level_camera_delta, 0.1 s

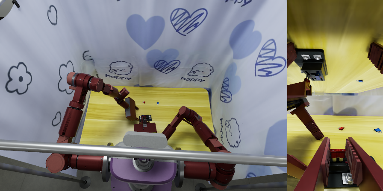R 22 1220 516, -9 25 96, 100 0 9, 18. L -27 1254 555, 45 89 4, -10 1 99, 91. Camera 1270, 2 86 50, 100 -2 0

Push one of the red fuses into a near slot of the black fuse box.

R499502500500500500482 L500500500500500500501
